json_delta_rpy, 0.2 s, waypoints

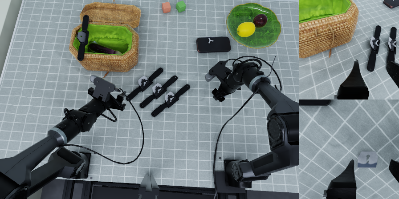R 311 -255 38, 6 0 -100, 69 -72 4, 68. L 265 169 109, 67 -34 -66, -42 -91 4, 56. Camera -4 32 878, 30 1 -95, 5 -100 0

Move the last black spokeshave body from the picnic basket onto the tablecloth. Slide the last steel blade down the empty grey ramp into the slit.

{"right": {"position": {"x": -6.0, "y": -4.9, "z": 1.0}, "rotation": {"roll": -0.5, "pitch": 2.1, "yaw": 0.0}, "grip": 0.69}, "left": {"position": {"x": 25.6, "y": 26.0, "z": 32.1}, "rotation": {"roll": -1.9, "pitch": -3.4, "yaw": 6.8}, "grip": 0.57}}
